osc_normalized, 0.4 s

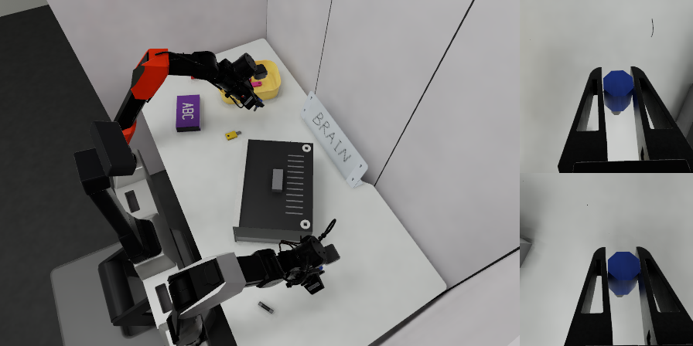R 387 -364 104, 64 2 -77, -3 -100 -5, 17. L 486 201 158, 63 -16 -76, -10 -99 12, 17. Camera 107 -571 1157, 23 45 -86, 90 -45 0

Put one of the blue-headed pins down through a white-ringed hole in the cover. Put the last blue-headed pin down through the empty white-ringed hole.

[0.053, 0.106, 0.080, -0.028, -0.179, 0.078, 1.00, 0.130, -0.252, 0.060, 0.003, -0.167, -0.112, 0.94]
